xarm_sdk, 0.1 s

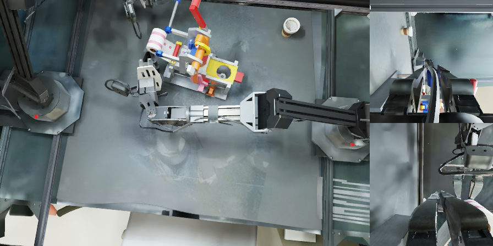R 177 162 99, 96 23 -16, 15 8 99, 0. L 330 86 165, -15 -99 0, 0 0 100, 15. Camera -196 22 919, 19 1 -98, 9 -100 1
right.set_servo_cartesian([177.4, 161.8, 98.6, 99.2, 2.3, 103.7])
right.set_gripper_position(0)
left.set_servo_cartesian([330.2, 86.2, 164.6, 90.0, 0.0, -8.6])
left.set_gripper_position(210)

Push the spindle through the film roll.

right.set_servo_cartesian([170.9, 162.5, 106.2, 97.0, 7.4, 104.6])
left.set_servo_cartesian([315.7, 78.1, 164.6, 90.3, 0.1, -11.2])
left.set_gripper_position(0)
